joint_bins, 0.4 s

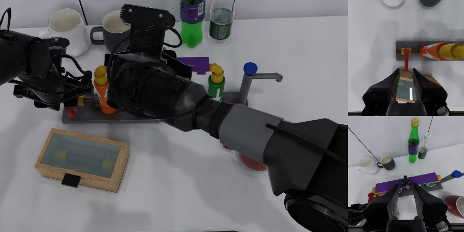R joints 59 121 -103 -49 60 85, 392 40 216, 73 -5 -68, -13 -99 -6, 31. L joints -15 101 -66 4 47 -18, 362 230 108, 19 0 -98, 3 -100 1, 30. Camera -23 -13 719, 50 3 -86, 2 -100 -2

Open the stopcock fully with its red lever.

128 128 128 128 128 128 82 129 139 131 128 113 130 32
